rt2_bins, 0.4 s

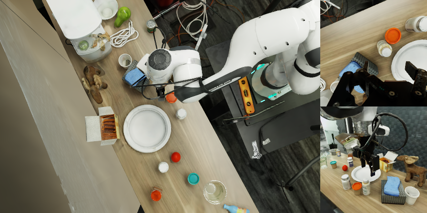R 514 -103 149, 1 3 -100, 22 98 3, 77. Camera 592 142 1321, -4 -14 -99, -95 32 0

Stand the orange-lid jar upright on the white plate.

0 111 148 114 129 128 92 16
